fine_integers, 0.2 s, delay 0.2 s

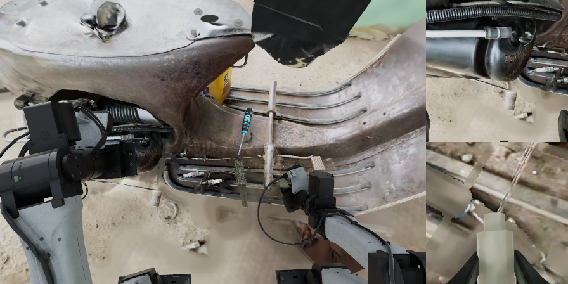R 283 -199 261, 59 21 -78, 32 -95 -1, 26. L 275 278 571, 50 2 -86, 3 -100 0, 98. Camera 37 52 1068, 48 -1 -88, -4 -100 -1
28257,-19901,26113,-28181,-4548,-9904,2598,27460,27789,57088,-30239,-460,-8171,9820

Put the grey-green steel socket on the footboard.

28119,-19911,25996,-28241,-4578,-9867,5044,27469,27795,57115,-30232,-461,-8190,9820
